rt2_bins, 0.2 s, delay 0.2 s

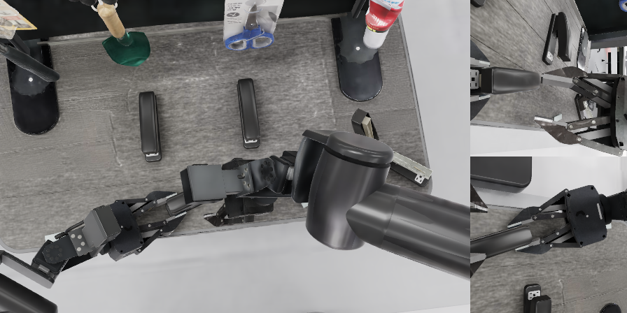R 392 7 70, -1 54 -84, 100 0 -1, 46. L 392 79 19, 30 -85 -43, -94 -33 0, 29. Camera 291 -15 942, 19 -2 -98, -13 -99 0

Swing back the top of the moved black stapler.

0 129 133 129 123 128 138 145 128 128 128 128 128 128 255
